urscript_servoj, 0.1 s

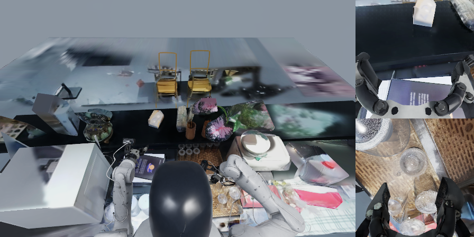R joints -41 -26 53 -119 -11 -18 86, 371 -220 200, 16 33 -93, 89 -45 0, 79. L joints 70 -85 -93 -117 77 -6 -54, 562 248 309, 96 -14 -26, -14 -99 2, 120. Camera -45 -8 1196, 68 -1 -73, -3 -100 -1
servoj([-0.7222, -0.4615, 0.9241, -2.0761, -0.1917, -0.3121, 1.5064]) # right
rq_move(87) # right
servoj([1.2292, -1.4754, -1.6307, -2.0470, 1.3369, -0.1010, -0.9414]) # left
rq_move(0) # left

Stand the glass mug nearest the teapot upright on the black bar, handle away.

servoj([-0.7487, -0.4934, 0.8880, -2.0555, -0.2622, -0.3132, 1.4648]) # right
rq_move(90) # right
